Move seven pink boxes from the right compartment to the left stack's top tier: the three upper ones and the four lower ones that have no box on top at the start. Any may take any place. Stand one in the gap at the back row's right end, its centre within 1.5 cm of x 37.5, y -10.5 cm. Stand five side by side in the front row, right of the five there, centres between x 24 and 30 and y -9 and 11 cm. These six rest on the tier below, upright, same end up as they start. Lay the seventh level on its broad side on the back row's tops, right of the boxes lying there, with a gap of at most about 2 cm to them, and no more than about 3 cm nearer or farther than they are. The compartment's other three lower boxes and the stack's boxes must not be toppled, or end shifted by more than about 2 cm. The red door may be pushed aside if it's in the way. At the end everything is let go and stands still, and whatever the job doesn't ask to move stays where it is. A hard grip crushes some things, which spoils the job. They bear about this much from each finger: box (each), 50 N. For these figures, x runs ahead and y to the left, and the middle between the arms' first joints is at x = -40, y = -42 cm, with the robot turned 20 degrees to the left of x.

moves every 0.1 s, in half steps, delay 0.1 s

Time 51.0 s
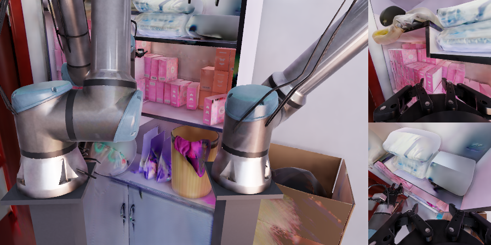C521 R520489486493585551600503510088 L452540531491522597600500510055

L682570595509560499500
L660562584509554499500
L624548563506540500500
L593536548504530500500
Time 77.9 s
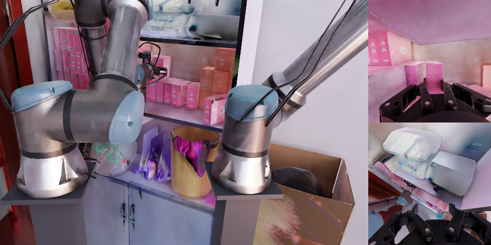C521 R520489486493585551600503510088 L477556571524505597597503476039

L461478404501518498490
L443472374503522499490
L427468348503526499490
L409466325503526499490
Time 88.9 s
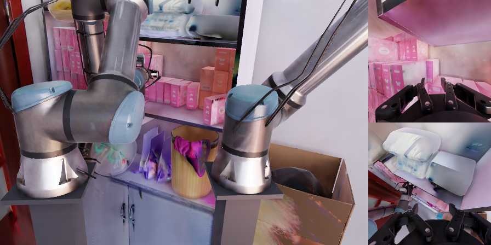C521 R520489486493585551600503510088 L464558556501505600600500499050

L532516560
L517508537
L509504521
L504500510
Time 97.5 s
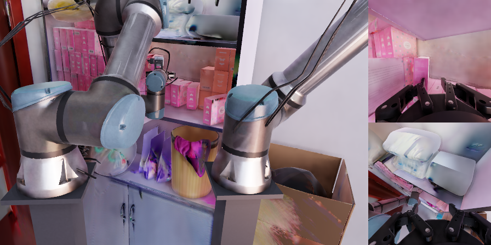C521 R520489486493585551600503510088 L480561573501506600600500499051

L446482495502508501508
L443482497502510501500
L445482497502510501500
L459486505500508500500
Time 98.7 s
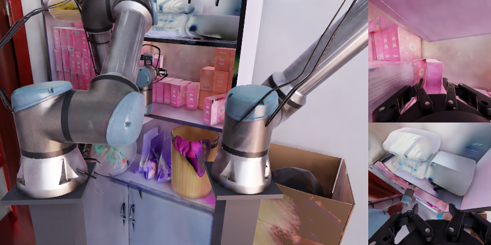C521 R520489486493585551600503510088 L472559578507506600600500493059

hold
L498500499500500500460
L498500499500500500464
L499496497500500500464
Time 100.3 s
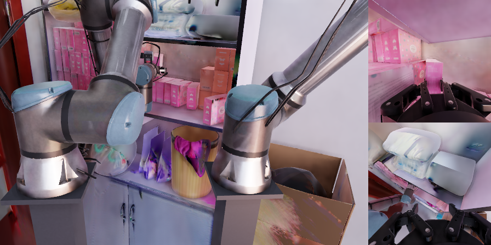C521 R520489486493585551600503510088 L471556577507506600600500493036

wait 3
L500498489
L497496480
L494494465502504501490
L492492456502506501490
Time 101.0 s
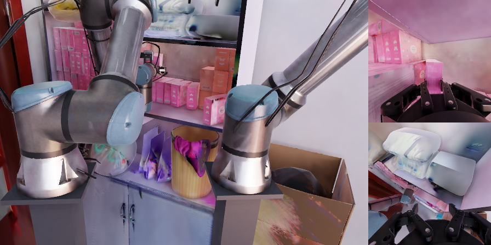C521 R520489486493585551600503510088 L471556576507506600600500493036

L487490436502510501490
L484486422500514500490
L475482397501520498490
L466480374501524498490
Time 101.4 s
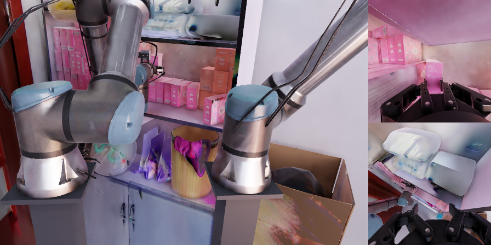C521 R520489486493585551600503510088 L470555570511505599599500489036

L449476342501532498490
L436472317501538498490
L420470297498542499490
L409468287498546499490
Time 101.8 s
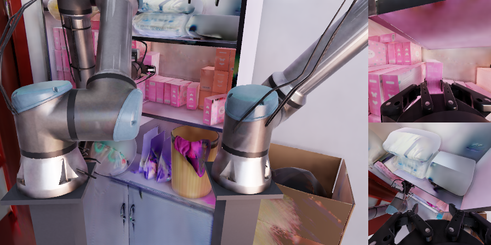C521 R520489486493585551600503510088 L462552550525505597597499475036

L399468296496542499490
L390466307496536499490
L384468343494524498490
L379468378494512498490
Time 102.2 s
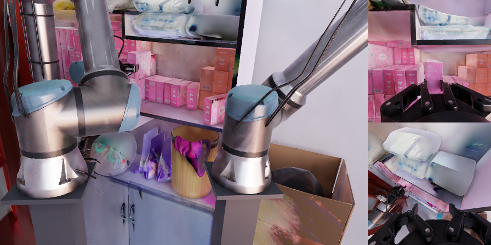C521 R520489486493585551600503510088 L449548526541506591591498459036

L358462424496498499490
L337458460496486499490
L314444496501478498490
L299430523503474497490
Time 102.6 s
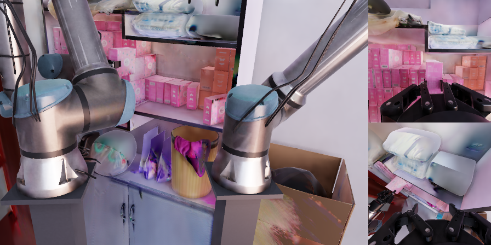C521 R520489486493585551600503510088 L432543517540508591592497460036

L303418546508476497490
L312410560510480497490
L345418569510488497490
L372426576508496497490
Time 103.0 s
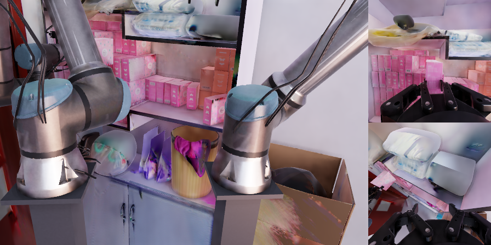C521 R520489486493585551600503510088 L409534523531504595595497469036

L410444569505502498490
L439460562505506498490
L462476545
L480488529
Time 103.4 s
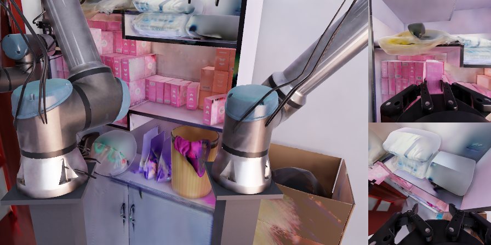C521 R520489486493585551600503510088 L398527531531501595595497469036

L489496517
L494500509
L498502506
L499502504
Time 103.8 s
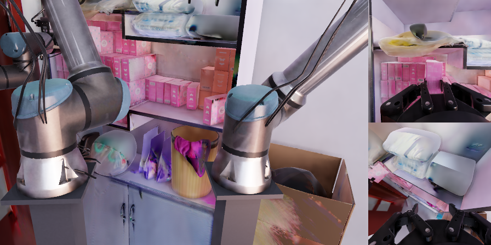C521 R520489486493585551600503510088 L397526532532501595595498468036

hold
hold
hold
hold
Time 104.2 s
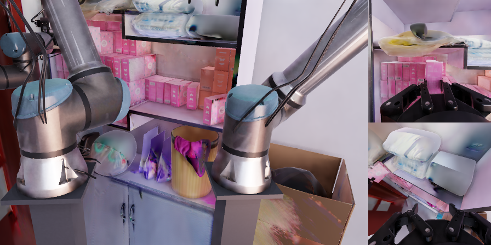C521 R520489486493585551600503510088 L397526533533501594594497467036

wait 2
L503502508
L504502517498504499490
L509506542498510499490
L513508564498514499490
L518508583499518497490
L522508595499520497490
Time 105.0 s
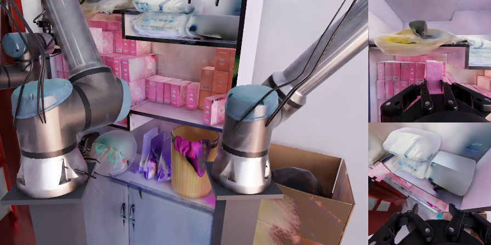C521 R520489486493585551600503510088 L398527537536501593593496464036

L525508603501520498490
L527510606500520500490
L526508597500516500490
L523508587500514500490
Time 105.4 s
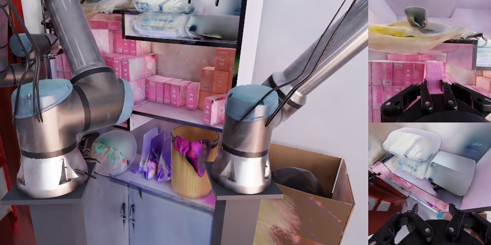C521 R520489486493585551600503510088 L401528549543501590590496457036

L521508577500510500490
L520508568502506501490
L517506559
L517506550
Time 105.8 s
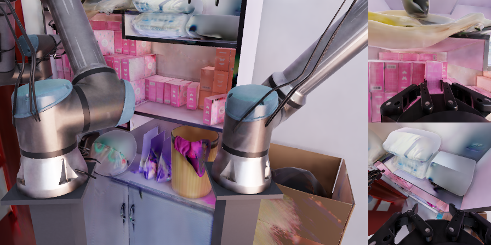C521 R520489486493585551600503510088 L403529558547501588588496453036

L512504535501500498521
L508504523501500498521
L504502512501500498521
L501502507500500500521
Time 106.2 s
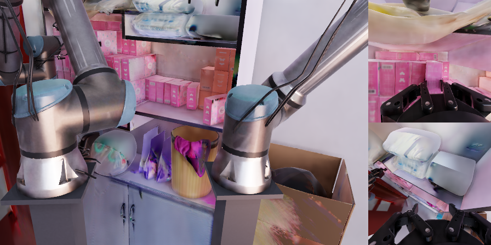C521 R520489486493585551600503510088 L405530563548500588588496452040

L497500497500500500517
L492500488
L484500474
L476500458
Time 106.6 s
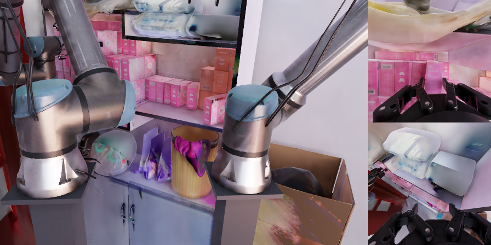C521 R520489486493585551600503510088 L405530563548500588588495452057

L477496456
L478496459
L482496469502500501494
L489496478502500501494
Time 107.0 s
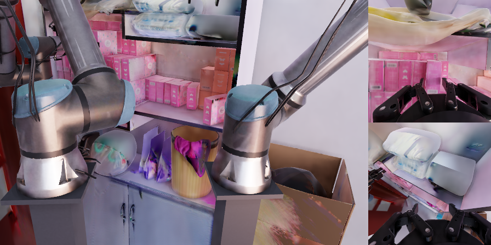C521 R520489486493585551600503510088 L402530558548500588588495452057

L494498487501500503460
L499500493501498503460
L501506496502494505460
L504512500504492506460
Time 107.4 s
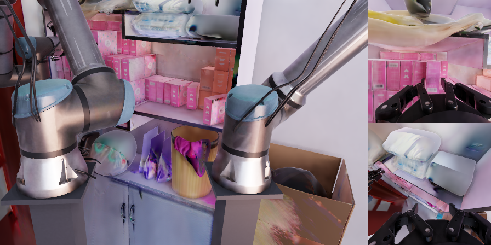C521 R520489486493585551600503510088 L401531557548500588588496452044

L504512500504492506473
L506512500504492506488
L509510510502494505500
L513508520
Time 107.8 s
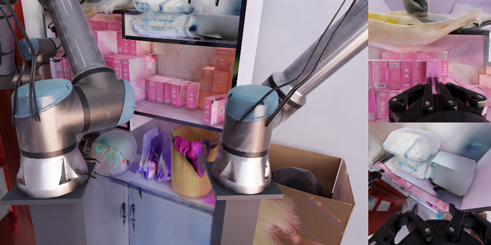C521 R520489486493585551600503510088 L402532557545500589589499455011

L518504531
L520504541
L518500540
L518500535
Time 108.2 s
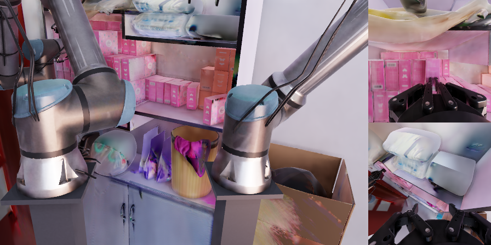C521 R520489486493585551600503510088 L404532561544500590590500456010

L512500524
L509500516
L503500508
L502500505
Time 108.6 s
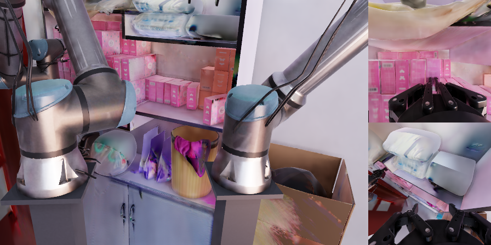C521 R520489486493585551600503510088 L405532564544500590590500456010

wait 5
L494500487
L490500477
L492506451
L496508429500502500500
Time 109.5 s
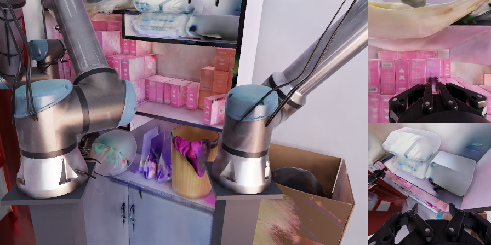C521 R520489486493585551600503510088 L405533563544501590590500456010

L527518407497504501500
L554528392497504501500
L599542382495508502540
L636554376494510504540
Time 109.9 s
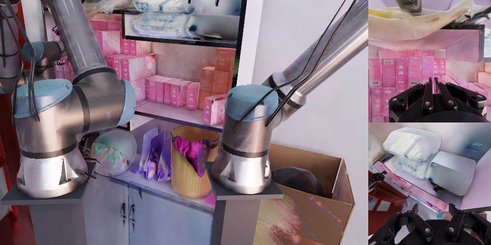C521 R520489486493585551600503510088 L407535554545501589589500455010

L667564375494512504540
L688570375493516506540
L701572376493518506540
L706574378493518506531
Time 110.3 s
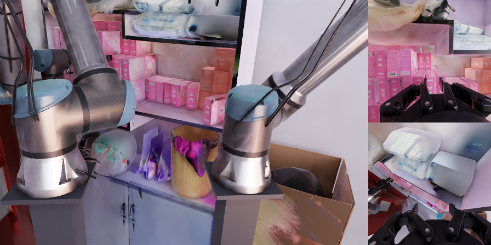C521 R520489486493585551600503510088 L425543539549504587587500451044

L710574380494520504520
L709576382492520503520
L711578382492520503508
L711580382492520503500
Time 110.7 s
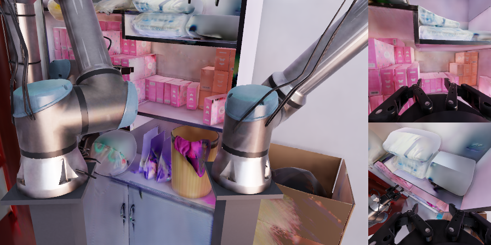C521 R520489486493585551600503510088 L450552525556508583583500444069

L711580382493520506500
L709580382493522506500
L709578382493522506500
L709578382493522506500
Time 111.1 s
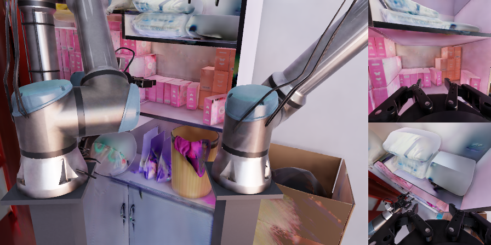C521 R520489486493585551600503510088 L479563510563512577577500436070

L707578383494520504500
L704576384494520504500
L683570395494518504500
L664562404496516505500
